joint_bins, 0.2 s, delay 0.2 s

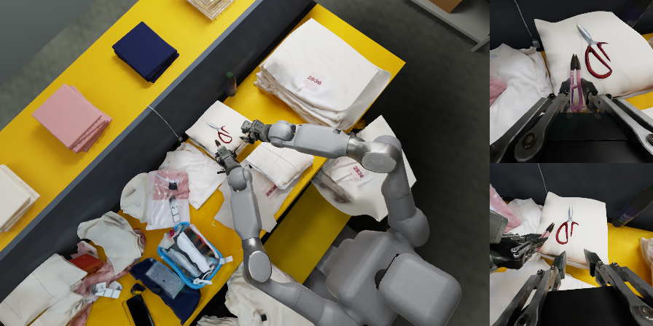R joints 65 73 -123 68 145 -32 5, 758 -155 215, 56 12 -82, 30 -95 7, 38. L joints -34 -84 79 -51 -123 28 -23, 802 -45 136, 65 -26 -71, -32 -95 6, 21. Camera 497 142 1428, 13 -16 -98, -77 -63 0

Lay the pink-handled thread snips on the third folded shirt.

128 128 128 128 128 128 128 111 128 128 128 128 128 128 128 100
